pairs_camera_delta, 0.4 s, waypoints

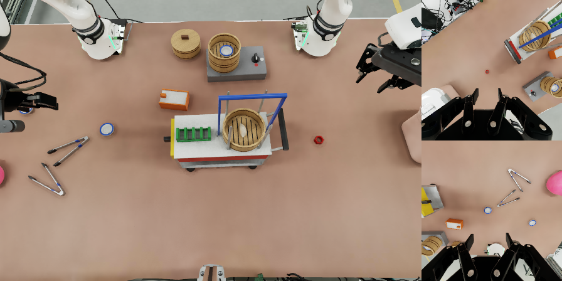R -493 -96 680, 1 7 100, -100 6 1, 83. L 417 -149 605, 0 34 94, -84 -51 18, 55. Camera 933, -2 -35 -94

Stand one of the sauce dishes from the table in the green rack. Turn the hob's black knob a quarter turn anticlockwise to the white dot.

R: position x=+13 y=+9 z=+103 rotation rx=+6.7 ry=-4.0 rz=-4.5 grip=+1 | L: position x=-44 y=-60 z=+83 rotation rx=-1.1 ry=+9.4 rz=+28.3 grip=-20
